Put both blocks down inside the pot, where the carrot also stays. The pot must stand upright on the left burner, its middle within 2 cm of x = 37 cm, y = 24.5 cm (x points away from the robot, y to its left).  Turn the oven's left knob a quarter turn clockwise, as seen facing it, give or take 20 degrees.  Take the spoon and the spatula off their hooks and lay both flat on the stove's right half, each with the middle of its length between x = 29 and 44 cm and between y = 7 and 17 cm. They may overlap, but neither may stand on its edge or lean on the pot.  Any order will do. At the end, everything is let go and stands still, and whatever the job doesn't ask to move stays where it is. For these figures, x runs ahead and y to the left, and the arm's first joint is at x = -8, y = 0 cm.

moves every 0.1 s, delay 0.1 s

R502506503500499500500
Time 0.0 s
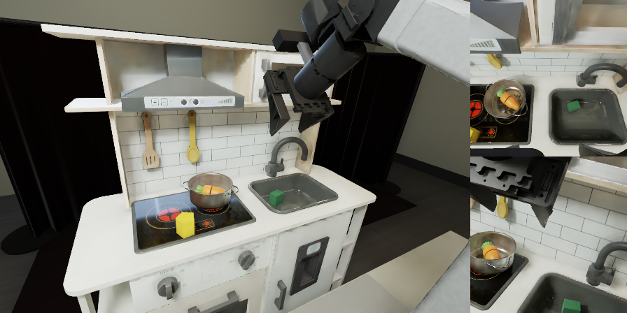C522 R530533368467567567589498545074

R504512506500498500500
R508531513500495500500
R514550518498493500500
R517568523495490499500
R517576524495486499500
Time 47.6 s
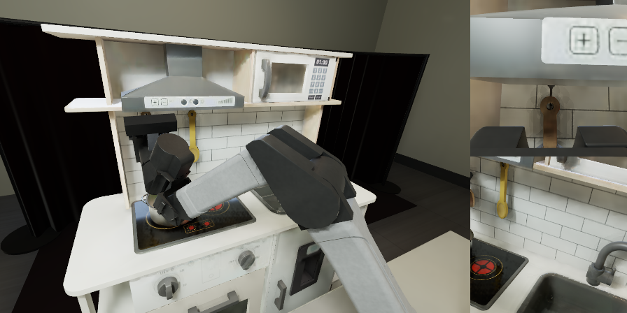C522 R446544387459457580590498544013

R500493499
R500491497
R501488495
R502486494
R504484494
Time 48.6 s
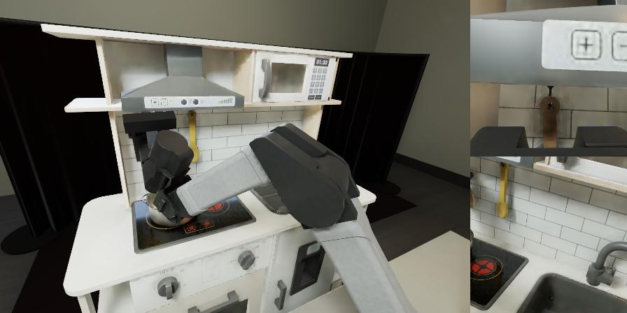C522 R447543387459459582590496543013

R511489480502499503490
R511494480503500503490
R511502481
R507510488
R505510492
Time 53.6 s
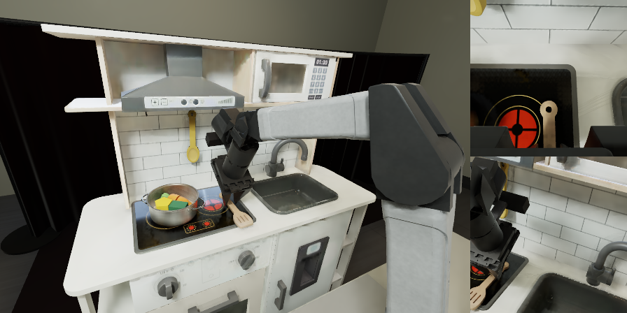C522 R501587376477584549589499545027

hold
R501494499
R502488498
R501472497504501501500
R500459497507501503500
R498459499519502507511
R495461502530503511511
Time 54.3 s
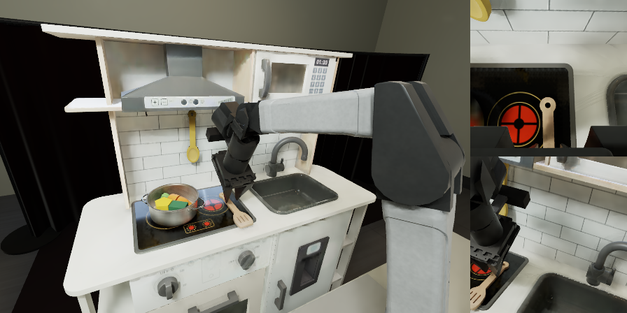C522 R501580376475582552590500544034

R497467500535505510511
R499482496532506507505
R497488500531507505507
R497487503531508504500
R495479505532509503500
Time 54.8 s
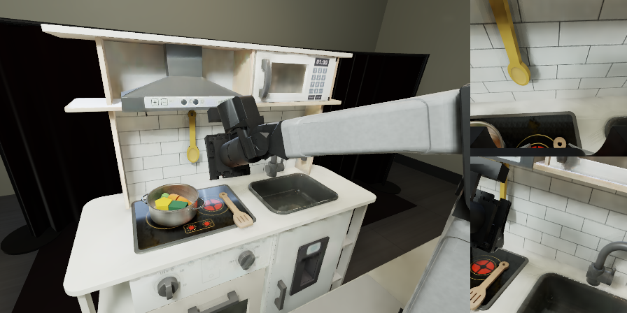C522 R492566381462538584591502540047

R494475506532510503500
R492474507531510503500
R490482509530510501500
R487494510527511498500
R484498510526511496500
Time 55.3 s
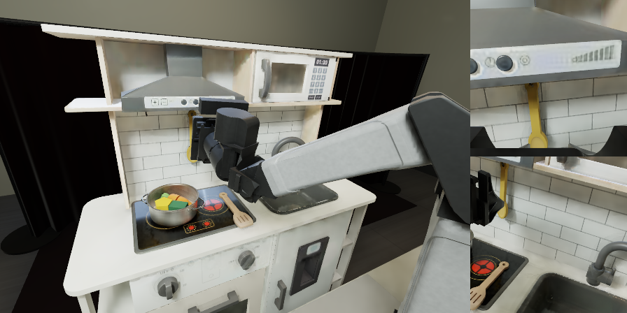C522 R482546387468481593594507534047

R483497517523510495500
R480489526522510497500
R486486528515507497500
R490490526508504496500
R498493521504503496500
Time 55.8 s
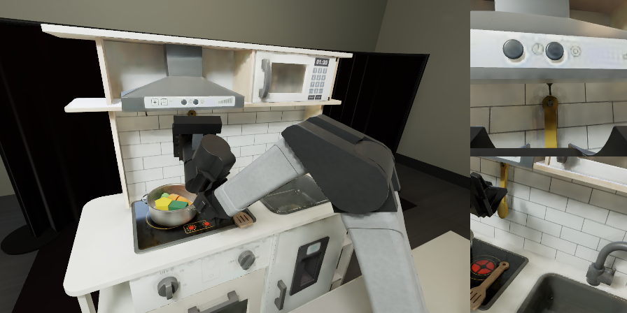C522 R473544395476458587596502527047

R500494516502502498500
R499499507
R498501502
R499501500
R499502500
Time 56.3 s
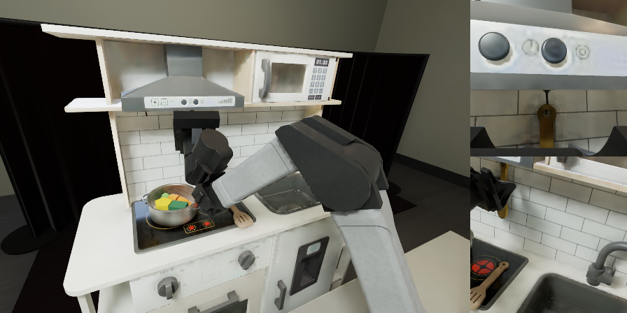C522 R473542400478456587597501525047

R499502500
R499502500
R499502500
R499502500
R498502500
R499502500
R499502500
R499502500
R499502500
R496496499501500498487
R494490498501500498487
R495490497501500498470
R496492496501500498478
R497493496501500499488
R498494496501500499495
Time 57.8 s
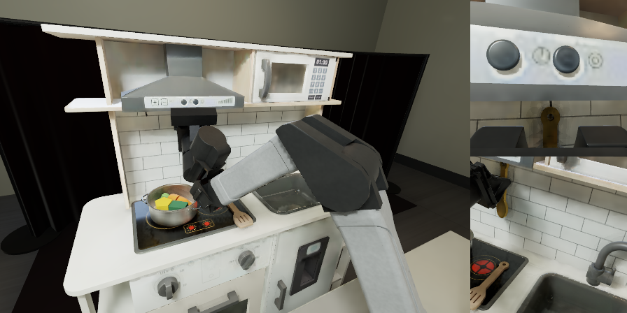C522 R472541400477457587597499525013

R499494496501500500495
R499494496501500499495
R499492495
R499489494
R501487493
R502485492
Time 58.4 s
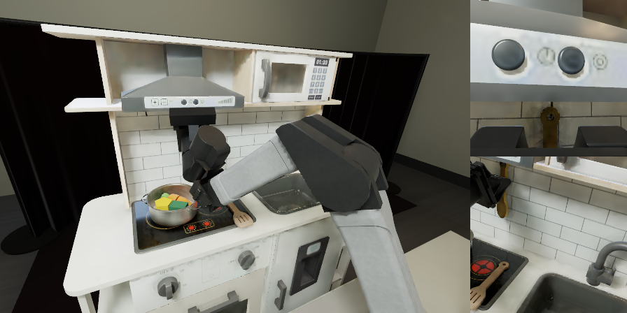C522 R472541400477457587597497524013

R502484490
R503484488
R503484485502500503490
R504484482502499503490
R504488478502499502490
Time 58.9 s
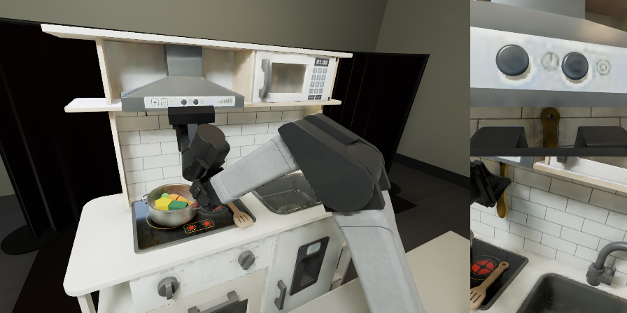C522 R472541400478458588597496523013

R505491475502499502490
R506496474502499502490
R507502475
R508505483
R509503490
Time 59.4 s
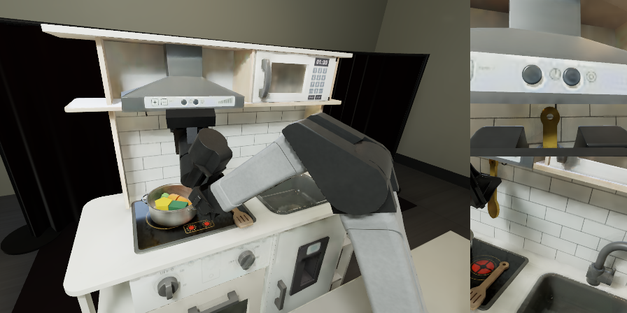C522 R472540393476456586597497526013

R509499493
R509497493
R509497493
R509497493
R507497495
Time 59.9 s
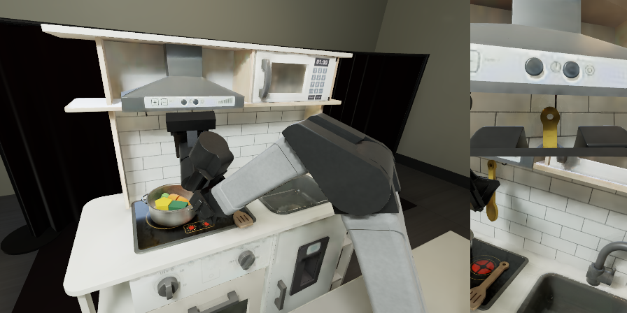C522 R473541392476456587597497525013

R505498497
R502500499
hold
hold
hold
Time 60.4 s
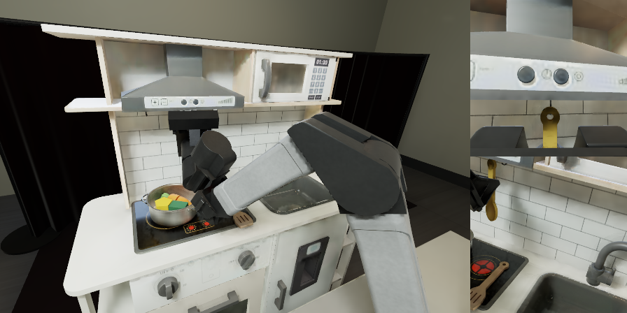C522 R474540391478456587597498524013

R502503496497500499490
R503506492494500498490
R507509487487499495490
R509509483481499494490
R512507485476499497490
R512503487473500500490
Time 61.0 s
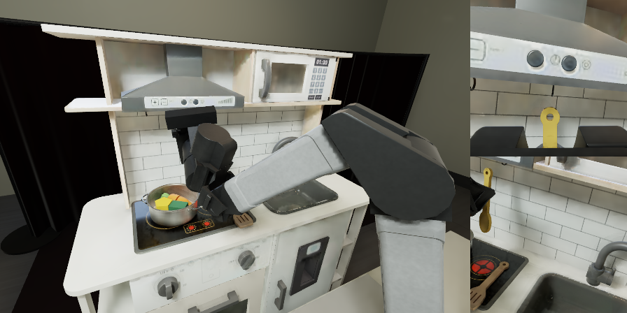C522 R477547386471480594595486526013

R510503491471500502490
R506497495471501506490
R504493496472502509490
R503495496472501510490
R506507497472501509490
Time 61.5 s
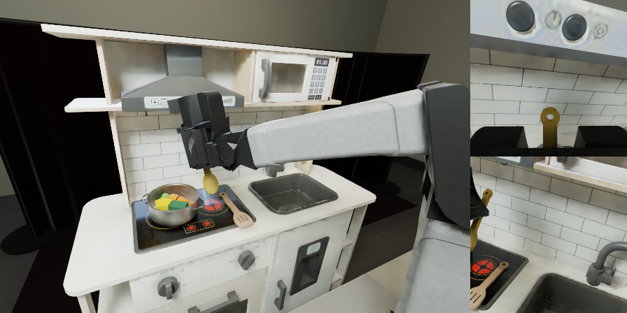C522 R484556379475530592593481531013

R506519496471501508490
R506538492468500505490
R505553490466499503490
R505564490465499501490
R504566489465499500490
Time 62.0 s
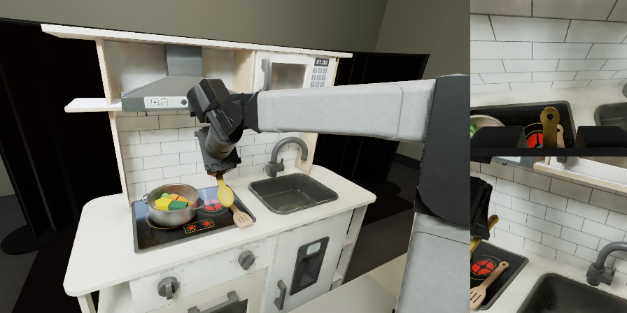C522 R494571374481567572593489534013

R497552493472500502490
R491537497479500503490
R488522500486501504490
R489514503491501504490
R492509504494502504490
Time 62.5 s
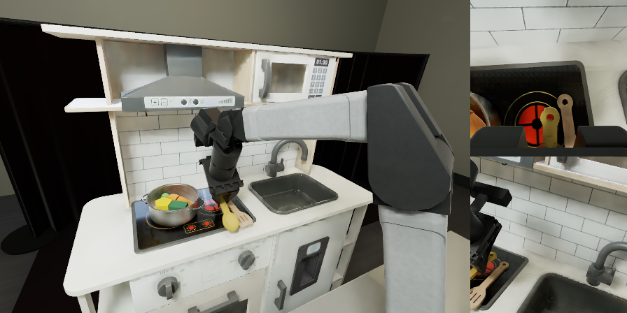C522 R495585371484583553593494537013

R494507505495502503490
R495506506496502503516
R496506506496502502516
R497506506496502502514
R497506506496502502500
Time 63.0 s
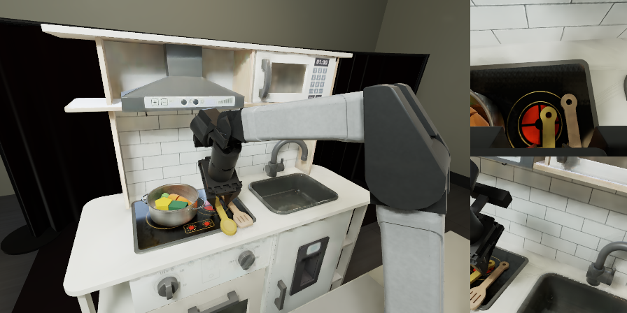C522 R494586371483583552593496537028

R498506504497502501500
R498504501
R498501500
hold
hold
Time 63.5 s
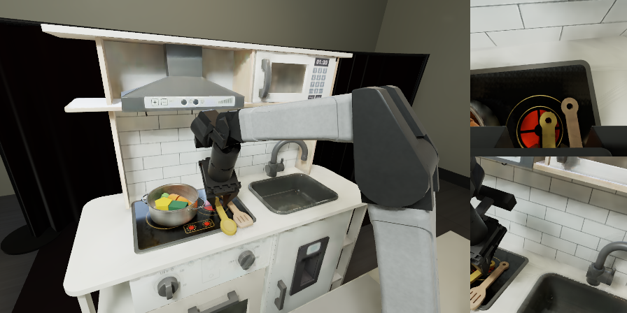C522 R494587372483585550594498535028

hold
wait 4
R500494500
R500489499
R500473498
R501462497
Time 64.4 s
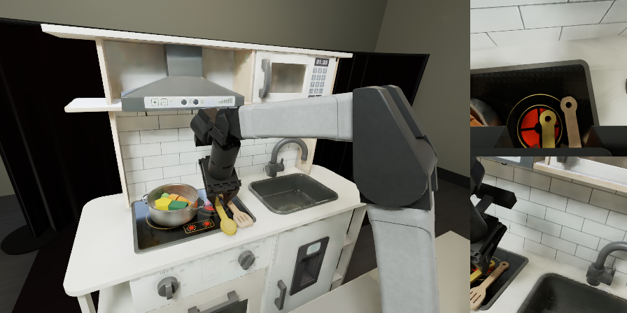C522 R495584371484586549593497535028

R506459477508498505500
R511462456514496508500
R508474432518495507505
R496482423521495508505
R487498425521498507508
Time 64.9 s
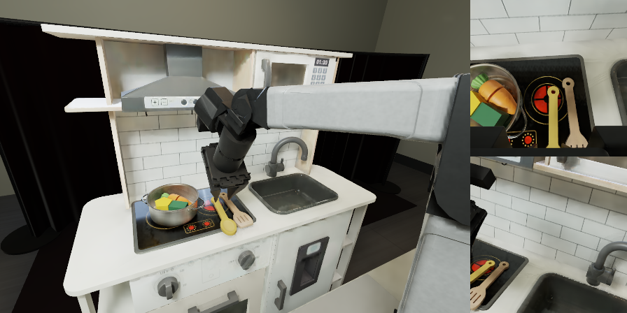C522 R494571353470574560590501543033

R487512430520501506505
R488524438520504506505
R490530444521506507500
R494542458522509508505
R495552469524511509500
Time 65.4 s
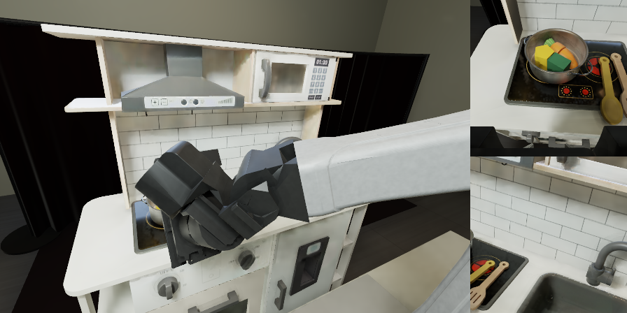C522 R484579324458558570586500551040

R500560480524512507500
R505562485523512505500
R509543493520511504500
R511527498516509503500
R511509502511507503500
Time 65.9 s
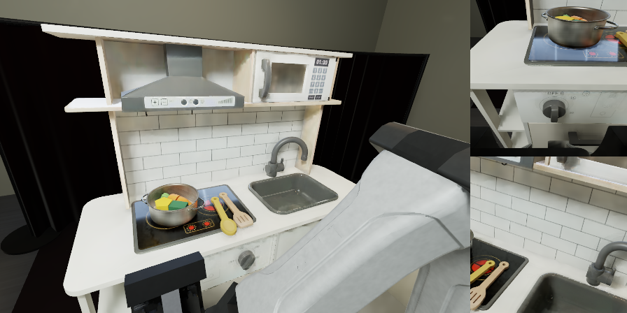C522 R478604312459533585590499544043

R512501503508505502500
R511499503505503501500
R510500502504502500500
R510502501503501500500
R510502501503501500500
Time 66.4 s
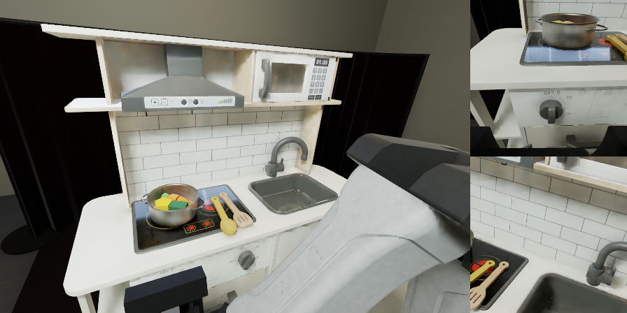C522 R479603313462528588592499540043

R508501500
R504499500
R501498500
hold
hold
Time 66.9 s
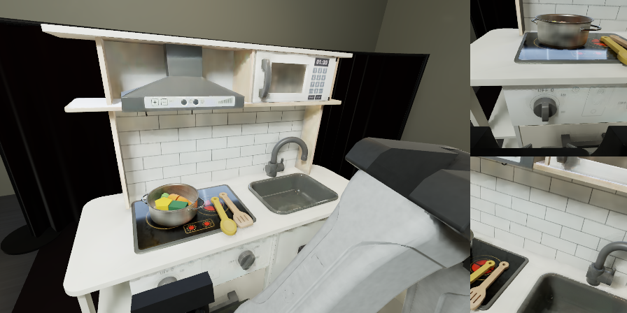C522 R481604313463526589592497540043

hold
R499498499
R499498499
R499498499
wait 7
R498501503
R497502506
R493505514500500498500
R493510520501499495500
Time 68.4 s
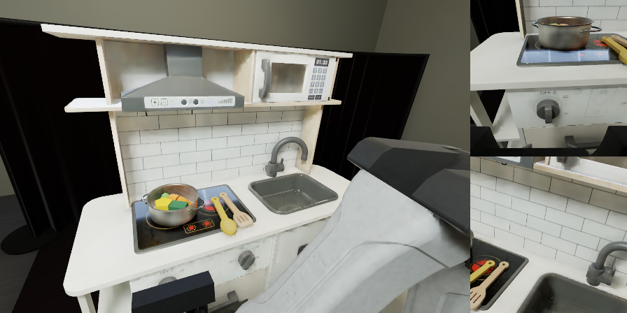C522 R479602313461524589592503540043

R494516527501499492500
R496523529501498488500
R499525524501497486500
R500522519500497487500
R500519512500497489500
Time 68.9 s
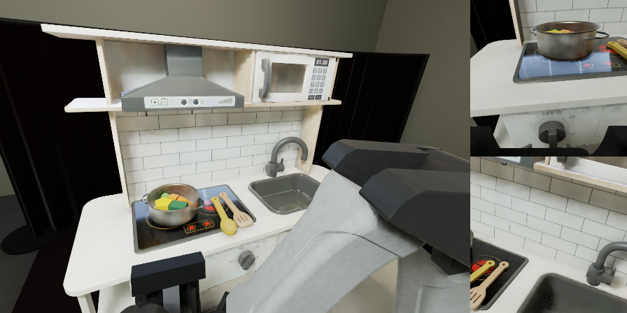C522 R475603322462524589592502538043

R499516509500497492500
R499514506500498494500
R501514505500498494500
R501514505499499494460
R502514505499499495460
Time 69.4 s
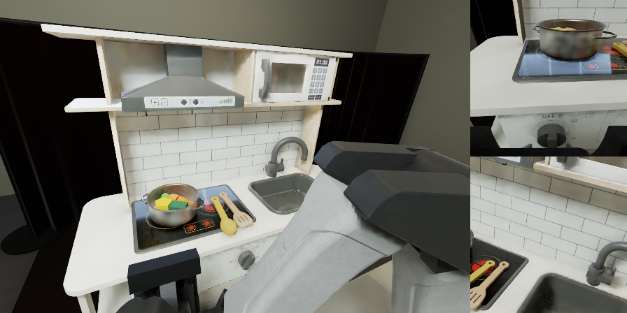C522 R474604323461524589592500540028

R502513505499499495473
R500512502499498496491
R500512502499498497491
R500511502499499497491
R500511502496500501491
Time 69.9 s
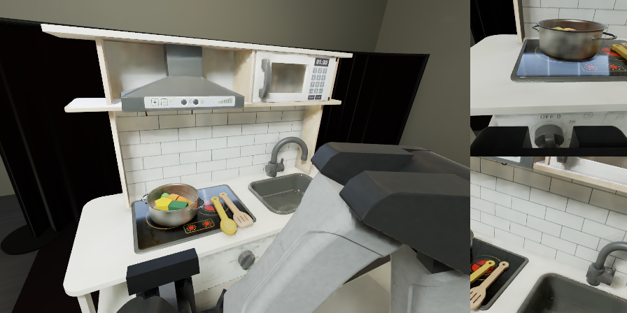C522 R474604324462524589592497540009

R500511502494500505491
R500511502489501515491
R500512502484502523491
R499512501478502532491
R499512501475503538491
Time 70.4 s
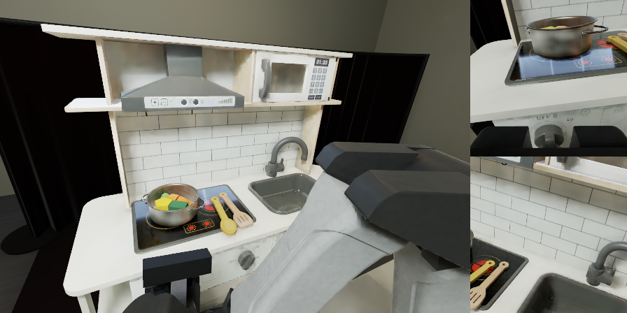C522 R475604324460524588591519536009

R498512501473503542491
R498512500472503543492
R497512500471503543492
R496512499470502542492
R496511499471502542491
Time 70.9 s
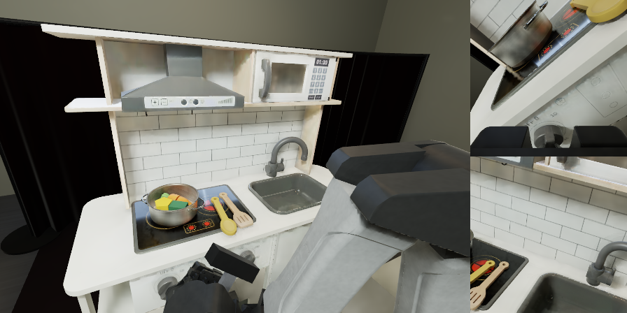C522 R475604325451525584569569520009

R495511499471503542491
R495511498473502539491
R494510498474501536491
R494509498479500526491
R494509498484498519491
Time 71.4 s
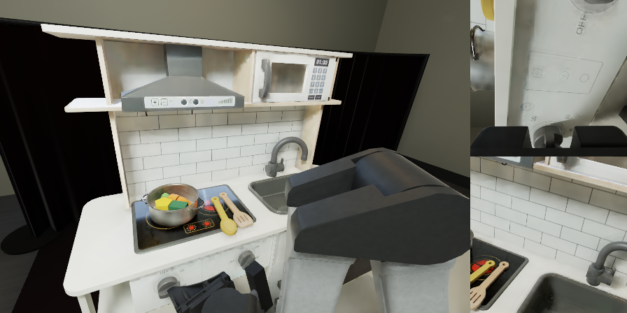C522 R476605325443521580520597489009

R493508498489497511491
R494509497493497505491
R493508498495496501491
R493508498496496500491
R493508497497496499491
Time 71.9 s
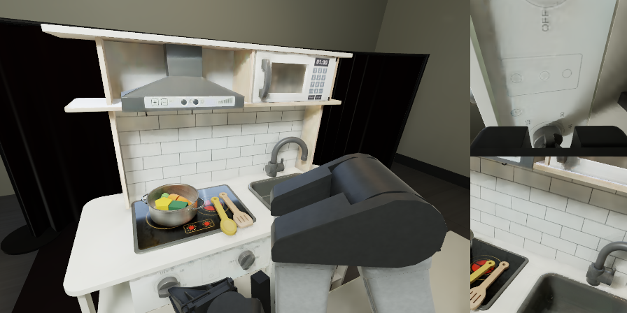C522 R476605326442521579510598481010

R493508498497496499491
R493508498498496499491
R493508497498496498491
R493508497498496498491
R493508498498496498491
R493508498498496498491
R494508498498496498491
R493508498498496498491
R498504499498496498514
R502501500498496498509
R504501496498496498530
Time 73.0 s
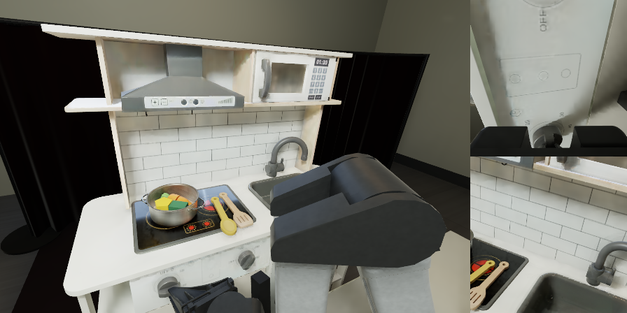C522 R476607326441523577512597480023

R505496491499497500517
R507496487500499500518
R507494485500499501506
R510490476500500502523
R515489472500502502518
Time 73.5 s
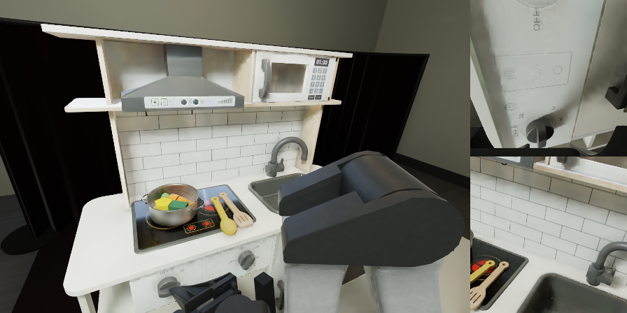C522 R479607320438525574515597480059

R515487476500504503515
R514487485500505505506
R510488496500506505500
R508492501501505504500
R505493503501505503500
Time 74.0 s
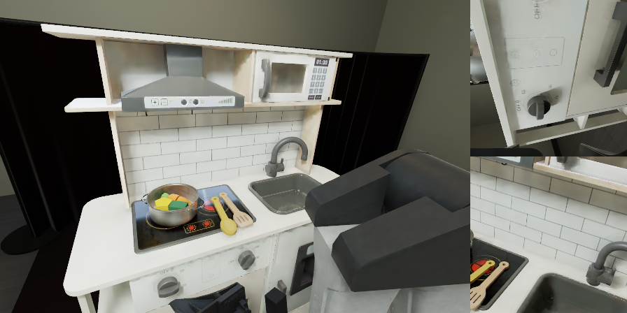C522 R482605313438525574515597480075

R504494502501504502500
R503495501500503502500
R502494501500502503500
R501494501500502503500
R501497500
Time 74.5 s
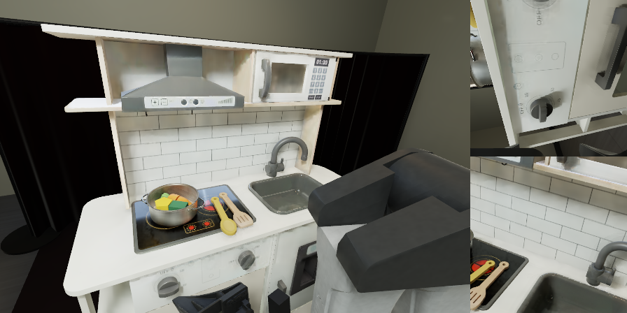C522 R483604313440524576513597480075

R501497500
hold
hold
hold
hold
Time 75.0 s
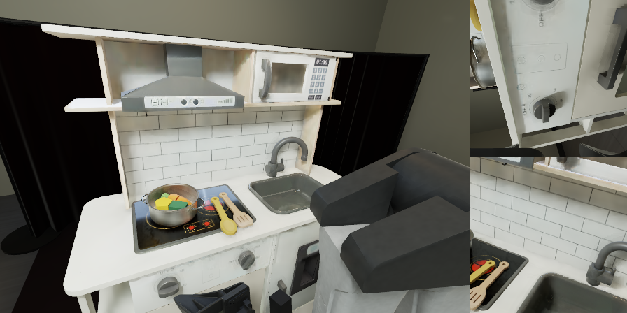C522 R483603313440523577511597480075

hold
hold
hold
hold
hold
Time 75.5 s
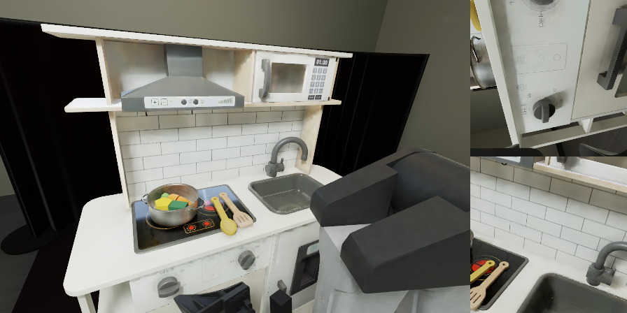C522 R483604313440523577511597480075

hold
hold
hold
hold
hold
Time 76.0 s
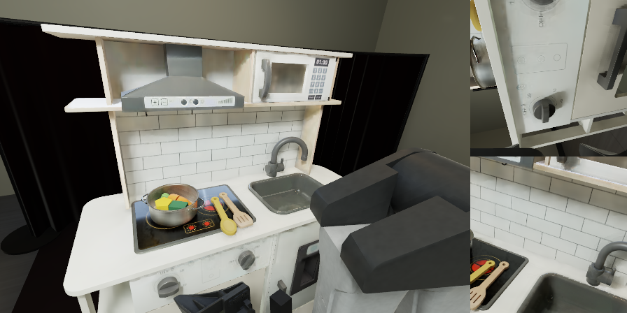C522 R483604313440523577511597480075

done
